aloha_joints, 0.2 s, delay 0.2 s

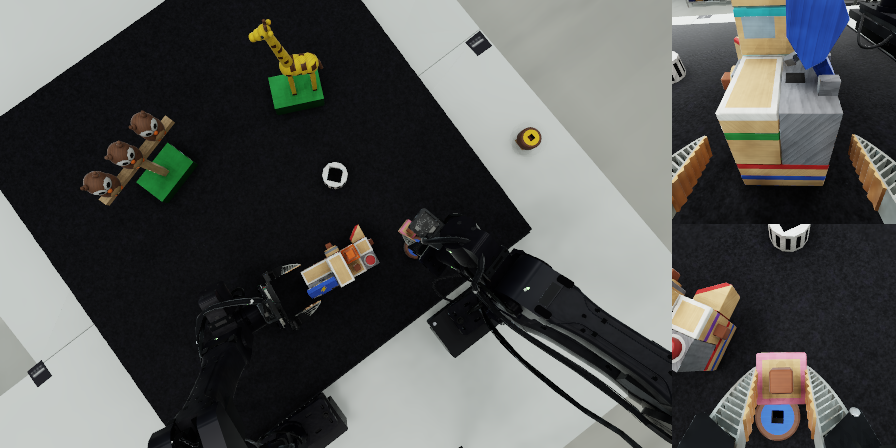R joints 18 47 27 -33 -2 0, 222 -193 122, 55 21 -81, 31 -95 -4, 30. L joints -8 113 39 4 75 72, 256 61 50, -7 -96 -25, -100 8 -1, 90. Camera 294 -49 833, 5 -3 -100, -57 -82 0
[-0.142, 1.979, 0.676, 0.069, 1.311, 1.249, 0.99, 0.319, 0.822, 0.465, -0.580, -0.034, 0.001, 0.34]

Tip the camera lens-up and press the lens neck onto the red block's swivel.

[-0.225, 2.002, 0.629, 0.351, 1.280, 1.027, 1.00, 0.319, 0.822, 0.465, -0.580, -0.034, 0.001, 0.10]
